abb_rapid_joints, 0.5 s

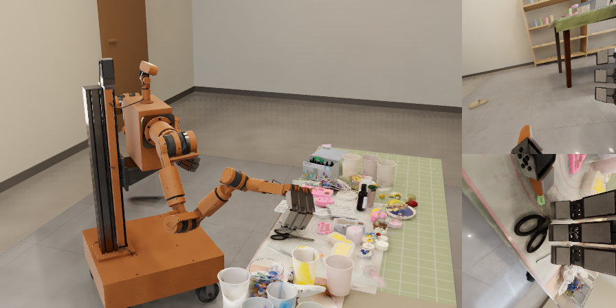R joints 93 -54 -33 -106 -29 44 12, 259 -994 16, -17 -18 -97, 65 72 -25, 28, tips -134 -58 126, -127 -88 124, -105 -117 124, -83 -142 111. L joints -93 -53 -114 79 -98 -133 -7, 425 432 -218, 93 -2 -36, 10 -95 31, 121, tips -132 37 143, -216 178 107, -192 209 105, -162 233 94. Torso joints 316. Base. Camera -611 -2298 860, 40 85 -34, 90 -43 0
T_ROB_R: MoveAbsJ [93.3,-54.3,-33.0,-106.3,-28.8,43.9,11.9], vmax, fine, tool0;
T_ROB_R: g_MoveTo 28.4;
T_ROB_R: Set_thumb [-134.2,-57.8,126.4];
T_ROB_R: Set_index [-126.9,-88.5,123.6];
T_ROB_R: Set_middle [-105.3,-117.0,124.3];
T_ROB_R: Set_ring [-83.0,-141.8,111.2];
T_ROB_L: MoveAbsJ [-93.5,-52.9,-113.9,78.6,-98.0,-133.0,-6.6], vmax, fine, tool0;
T_ROB_L: g_MoveTo 121.0;
T_ROB_L: Set_thumb [-131.6,37.4,143.2];
T_ROB_L: Set_index [-216.1,177.6,107.1];
T_ROB_L: Set_middle [-191.7,209.0,104.6];
T_ROB_L: Set_ring [-161.5,233.0,93.5];
Set_torso [316.1];
Set_base [0.0,0.0,0.0];

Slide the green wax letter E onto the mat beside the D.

T_ROB_R: MoveAbsJ [121.8,-51.4,-52.1,-105.2,-42.6,64.7,5.1], vmax, fine, tool0;
T_ROB_R: g_MoveTo 27.2;
T_ROB_R: Set_thumb [-134.2,-58.0,126.1];
T_ROB_R: Set_index [-126.5,-88.2,123.5];
T_ROB_R: Set_middle [-105.2,-116.9,124.3];
T_ROB_L: Set_thumb [-131.4,37.5,143.2];
T_ROB_L: Set_index [-215.9,177.4,107.3];
T_ROB_L: Set_middle [-191.6,208.9,104.7];
T_ROB_L: Set_ring [-161.5,233.0,93.6];
Set_base [0.0,0.0,-0.2];
